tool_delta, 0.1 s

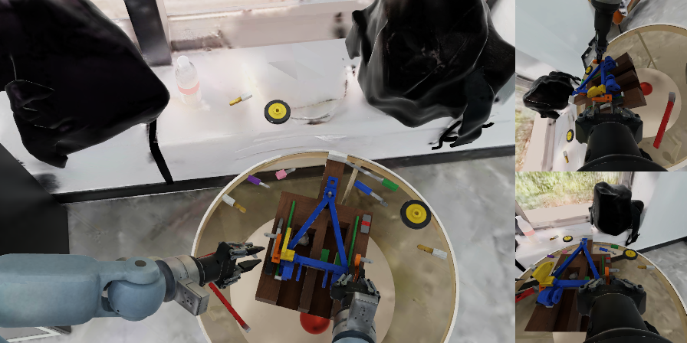R 206 1069 254, 19 66 73, 97 0 -25, 9. L 3 1056 272, 70 62 36, -23 67 -71, 29. Camera 1232, 0 92 40, 100 0 0

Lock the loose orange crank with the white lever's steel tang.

R500500500500500500491 L509502500493492495498
